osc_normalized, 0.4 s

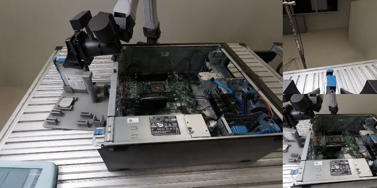R 445 -158 150, 33 -93 -17, -94 -33 -5, 41. Camera 747 245 451, -64 -26 -73, -39 92 2

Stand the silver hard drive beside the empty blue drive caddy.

[0.001, 0.000, -0.017, 0.000, 0.000, 0.000, -0.09]
